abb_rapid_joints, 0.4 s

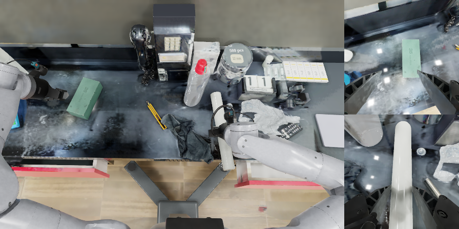R joints -7 -27 -2 -129 143 25 -72, 387 -151 25, 41 4 -91, 11 -99 1, 43. L joints -61 -48 97 -72 -103 38 -43, 475 466 145, 33 -9 -94, -29 -96 -1, 82. Camera 114 43 899, 35 0 -94, 1 -100 0
T_ROB_R: MoveAbsJ [-6.6,-27.2,-2.3,-128.6,143.2,25.0,-72.2], vmax, fine, tool0;
T_ROB_R: g_MoveTo 43.4;
T_ROB_L: MoveAbsJ [-61.0,-47.6,97.1,-72.1,-102.9,37.7,-43.4], vmax, fine, tool0;
T_ROB_L: g_MoveTo 81.6;

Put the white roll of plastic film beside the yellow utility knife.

T_ROB_R: MoveAbsJ [-3.5,-27.0,-0.4,-129.2,148.5,26.3,-75.1], vmax, fine, tool0;
T_ROB_R: g_MoveTo 28.7;
T_ROB_L: g_MoveTo 82.6;
